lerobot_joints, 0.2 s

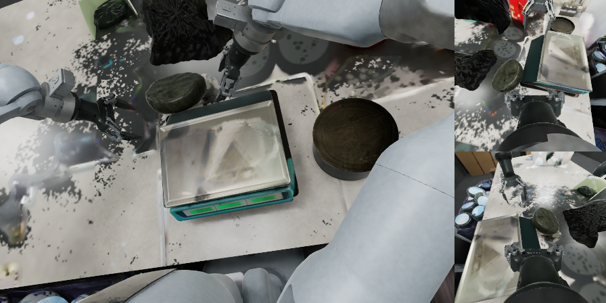R joints -135 -52 74 84 77 -14 -45, 529 -107 221, 4 59 -81, 97 -20 -10, 95. L joints -56 -52 122 -92 -79 14 41, 493 137 204, 3 -45 -89, -98 -18 6, 96. Camera 105 -226 867, 34 18 -92, -16 -96 -24
{"right_j1.pos": -135.0, "right_j2.pos": -51.7, "right_j3.pos": 73.9, "right_j4.pos": 83.6, "right_j5.pos": 76.8, "right_j6.pos": -14.1, "right_j7.pos": -45.4, "right_grip.pos": 94, "left_j1.pos": -55.7, "left_j2.pos": -52.0, "left_j3.pos": 121.9, "left_j4.pos": -91.8, "left_j5.pos": -78.8, "left_j6.pos": 14.4, "left_j7.pos": 41.4, "left_grip.pos": 95}

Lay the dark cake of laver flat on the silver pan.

{"right_j1.pos": -140.4, "right_j2.pos": -57.6, "right_j3.pos": 75.6, "right_j4.pos": 71.8, "right_j5.pos": 80.2, "right_j6.pos": -13.9, "right_j7.pos": -51.1, "right_grip.pos": 93, "left_j1.pos": -50.8, "left_j2.pos": -54.5, "left_j3.pos": 121.1, "left_j4.pos": -80.5, "left_j5.pos": -80.0, "left_j6.pos": 13.0, "left_j7.pos": 48.5, "left_grip.pos": 95}
